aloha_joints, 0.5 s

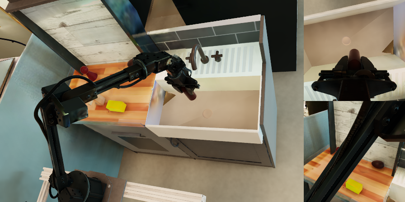R joints -31 40 -6 1 54 -23, 345 -209 140, 2 -1 -100, 14 99 -1, 26. Camera 21 -500 792, 34 49 -80, 23 -87 -43
[-0.546, 0.702, -0.106, 0.017, 0.946, -0.406, 0.47]

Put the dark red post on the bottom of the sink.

[-0.699, 0.986, -0.307, 0.011, 0.861, -0.446, 0.00]
